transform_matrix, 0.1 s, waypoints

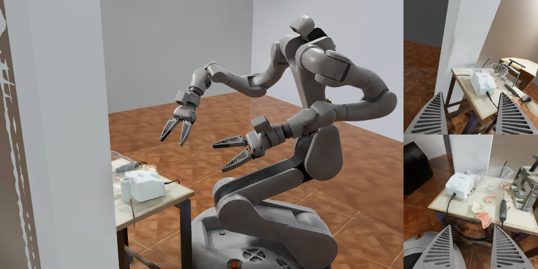R 517 -90 115, 44 61 -65, 82 -58 1, 90. L 358 261 179, 93 1 -36, 13 -94 31, 119. Camera 569 1789 829, -9 -93 -34, -100 10 0
right matrix: 0.369 0.817 0.443 0.517 0.539 -0.576 0.614 -0.090 0.757 0.012 -0.653 0.115; gripper: 0.090
left matrix: 0.340 0.129 0.931 0.358 0.338 -0.941 0.007 0.261 0.877 0.313 -0.364 0.179; gripper: 0.119

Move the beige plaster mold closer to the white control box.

right matrix: 0.350 0.865 0.360 0.558 0.655 -0.501 0.566 -0.069 0.670 0.037 -0.742 0.114
